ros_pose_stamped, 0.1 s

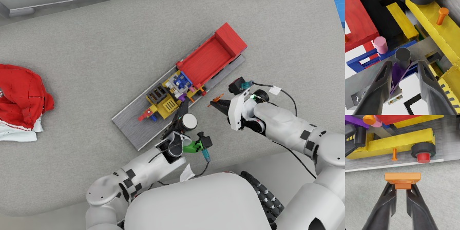R 295 -135 83, 50 59 -63, 43 -81 -40, 9. L 305 -56 77, 79 -43 -43, -23 45 -87, 24. Camera 204 9 1023, 9 -3 -100, -22 -97 1
right_pose: {position: {x: 0.2952, y: -0.1354, z: 0.0828}, orientation: {x: -0.893, y: -0.139, z: -0.326, w: 0.278}}
right_gripper: {position: 0.0090}
left_pose: {position: {x: 0.3046, y: -0.0563, z: 0.0770}, orientation: {x: -0.323, y: 0.781, z: -0.416, w: 0.336}}
left_gripper: {position: 0.0235}

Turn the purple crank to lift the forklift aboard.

right_pose: {position: {x: 0.2951, y: -0.1351, z: 0.0830}, orientation: {x: -0.893, y: -0.140, z: -0.326, w: 0.278}}
right_gripper: {position: 0.0000}
left_pose: {position: {x: 0.3073, y: -0.0579, z: 0.0771}, orientation: {x: -0.323, y: 0.780, z: -0.417, w: 0.336}}
left_gripper: {position: 0.0223}
